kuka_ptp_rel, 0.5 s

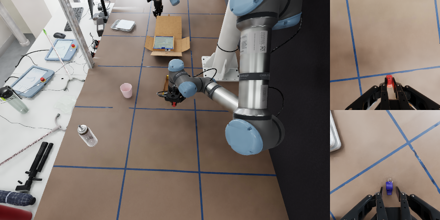R joints 63 -89 83 -60 128 68, 499 -656 36, 0 0 -100, -52 -85 0, 44. L joints -36 -88 -116 -108 -114 -146, 342 403 79, 0 0 -100, 99 -15 0, 20. Camera 372 1111 1020, 2 -57 -82, -100 -3 -1

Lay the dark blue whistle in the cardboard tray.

R: PTP_REL {A1 -0.32, A2 0.18, A3 -0.76, A4 0.80, A5 -0.13, A6 0.37}
R: GRIP(44.2)
L: GRIP(0.1)
